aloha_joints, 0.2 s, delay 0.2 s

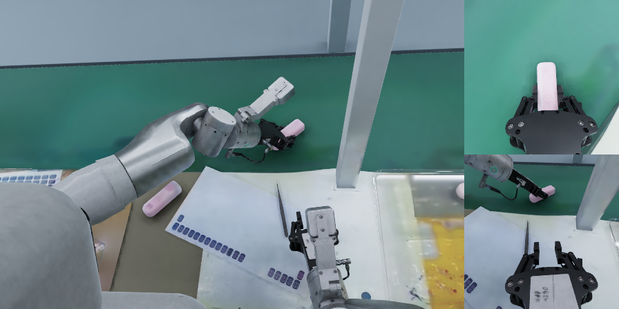R joints 33 78 -102 -130 49 -24 -54, 335 -214 68, 91 17 -37, 19 -98 0, 25. L joints -56 -5 73 -48 -54 36 2, 574 -162 8, 49 -51 -71, -72 -69 -1, 29. Camera 4 -198 830, 52 16 -84, 9 -99 -13
[-0.975, -0.085, 1.277, -0.832, -0.946, 0.628, 0.042, 0.42, 0.573, 1.368, -1.774, -2.274, 0.853, -0.427, -0.949, 0.36]

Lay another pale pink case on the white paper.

[-0.959, 0.008, 1.230, -1.046, -0.989, 0.735, 0.138, 0.21, 0.573, 1.368, -1.774, -2.274, 0.853, -0.427, -0.949, 0.38]
